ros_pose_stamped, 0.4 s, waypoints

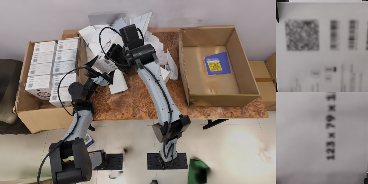R 408 86 338, 37 63 -68, -25 -64 -73, 73. L 416 131 298, 86 -49 12, -27 -64 -72, 98. Camera 15 -30 881, 41 1 -91, -1 -100 -1
right_pose: {position: {x: 0.4076, y: 0.0859, z: 0.3383}, orientation: {x: -0.896, y: 0.194, z: -0.122, w: 0.380}}
right_gripper: {position: 0.0731}
left_pose: {position: {x: 0.4164, y: 0.1306, z: 0.2983}, orientation: {x: -0.524, y: 0.409, z: -0.739, w: 0.108}}
left_gripper: {position: 0.0976}

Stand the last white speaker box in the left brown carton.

right_pose: {position: {x: 0.4078, y: 0.0860, z: 0.3385}, orientation: {x: -0.896, y: 0.194, z: -0.122, w: 0.380}}
right_gripper: {position: 0.0334}
left_pose: {position: {x: 0.4155, y: 0.1299, z: 0.3013}, orientation: {x: -0.518, y: 0.410, z: -0.743, w: 0.109}}
left_gripper: {position: 0.0982}
